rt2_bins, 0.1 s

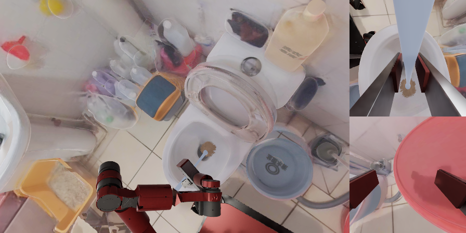R 388 -423 270, 78 0 -62, -32 -86 -40, 92. L 322 433 487, -25 34 -91, 38 89 23, 20. Camera 535 352 1466, -1 26 -97, 46 -86 -23

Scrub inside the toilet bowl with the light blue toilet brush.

0 128 128 128 128 128 128 1 125 139 104 127 140 126 255
